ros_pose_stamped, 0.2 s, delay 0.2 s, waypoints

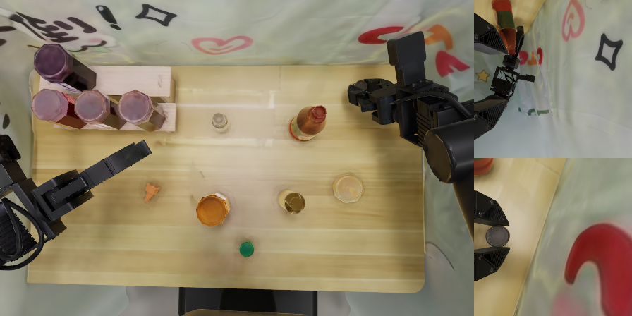R 375 -240 73, 45 17 -88, 35 -94 0, 29. L 201 176 299, 53 -85 -1, -19 -13 97, 61. Camera 161 4 785, 7 4 -100, 3 -100 -4
right_pose: {position: {x: 0.3745, y: -0.2398, z: 0.0726}, orientation: {x: -0.953, y: -0.173, z: -0.244, w: 0.045}}
right_gripper: {position: 0.0288}
left_pose: {position: {x: 0.2010, y: 0.1760, z: 0.2988}, orientation: {x: 0.701, y: 0.117, z: 0.268, w: 0.651}}
left_gripper: {position: 0.0611}

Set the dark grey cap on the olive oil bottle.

right_pose: {position: {x: 0.3462, y: -0.2379, z: 0.1404}, orientation: {x: -0.938, y: -0.235, z: -0.253, w: 0.032}}
right_gripper: {position: 0.0000}
left_pose: {position: {x: 0.2020, y: 0.1763, z: 0.2991}, orientation: {x: 0.700, y: 0.117, z: 0.268, w: 0.651}}
left_gripper: {position: 0.0602}
